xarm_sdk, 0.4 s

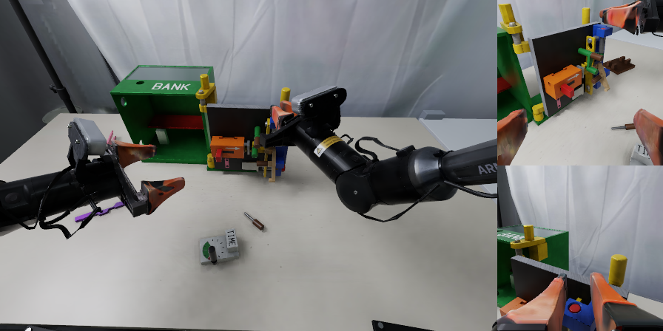R 387 -79 246, 89 45 2, 45 -89 1, 23. L 278 145 194, 63 -73 -27, -76 -64 -2, 99. Camera -14 -12 481, 72 0 -70, 0 -100 0
right.set_servo_cartesian([387.4, -78.6, 246.4, 14.3, -88.6, -167.6])
right.set_gripper_position(197)
left.set_servo_cartesian([278.4, 145.3, 193.8, -175.2, -74.1, -54.4])
left.set_gripper_position(846)

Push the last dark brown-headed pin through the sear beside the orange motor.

right.set_servo_cartesian([337.7, -93.1, 227.7, 167.0, -86.6, 40.9])
right.set_gripper_position(675)
left.set_servo_cartesian([300.0, 154.1, 158.2, -153.7, -60.0, -73.6])
left.set_gripper_position(850)
